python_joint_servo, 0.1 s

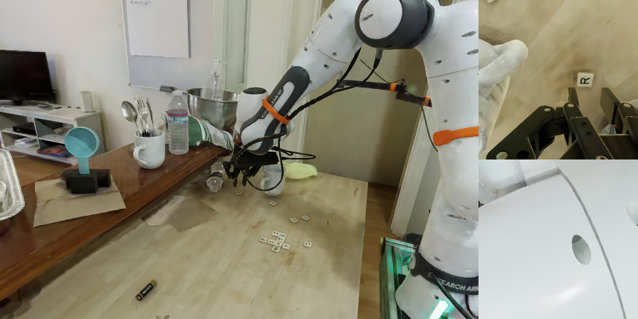R joints -12 22 -10 -125 -8 159 35, 570 -234 46, 16 -18 -97, 76 65 1, 31. Camera 223 634 518, 35 -86 -38, -92 -39 5
arm.servo_j([-0.205, 0.381, -0.171, -2.179, -0.135, 2.778, 0.619])
arm.gripper.move(0.031)

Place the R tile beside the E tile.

arm.servo_j([-0.195, 0.439, -0.179, -2.146, -0.142, 2.799, 0.640])
